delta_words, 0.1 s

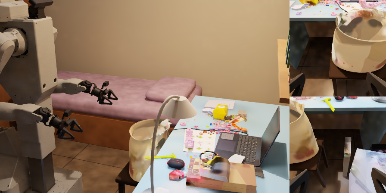R -365 807 1626, 88 40 -26, -29 1 -96, 89. L -208 790 2083, 88 37 -30, -33 2 -94, 89. Base. Camera 905, 0 34 94, 100 0 0

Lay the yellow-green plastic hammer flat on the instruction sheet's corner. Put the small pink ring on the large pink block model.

R right 0 close 1 L open 1 B510500500
